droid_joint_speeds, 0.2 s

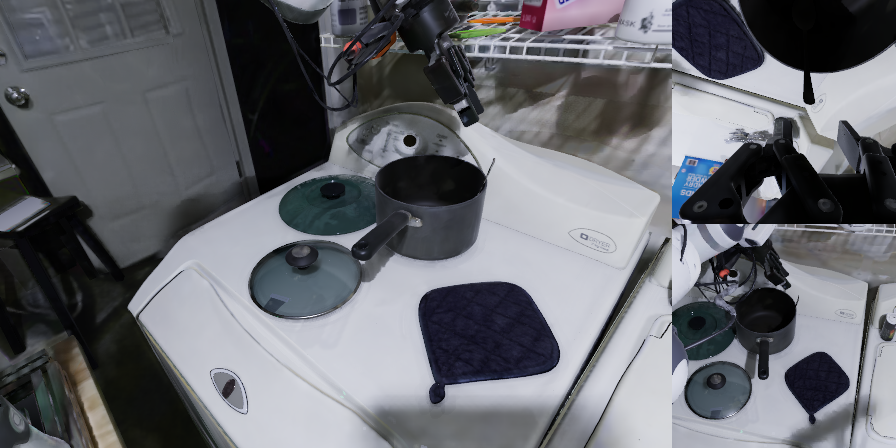R joints -25 22 25 -91 -45 114 84, 695 -169 234, 13 -53 -84, 93 36 -8, 45. Camera 194 -444 433, 52 64 -57, 73 -68 -8

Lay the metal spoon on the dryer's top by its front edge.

[0.02, 0.06, -0.03, -0.04, -0.06, 0.08, 0.08, 0.49]
